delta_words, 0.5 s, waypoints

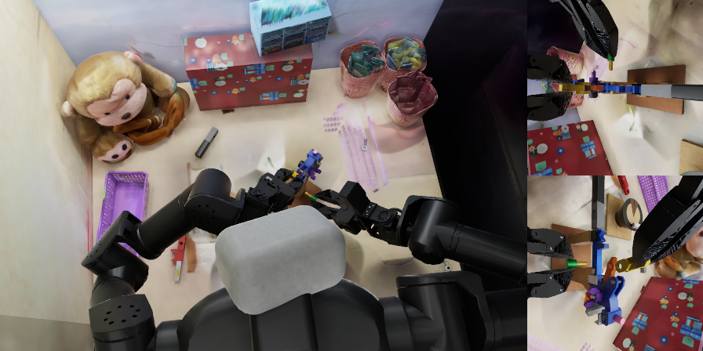R 120 1121 356, -58 65 48, 60 -5 80, 13. L 58 1034 390, 39 72 57, -81 -2 58, 10. Camera 1266, -2 93 35, 100 2 0

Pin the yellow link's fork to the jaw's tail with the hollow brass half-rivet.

R left 1 up 1 tipaway 0 close 13 L left 1 down 6 near 1 tipnear 2 tipleft 1 close 10
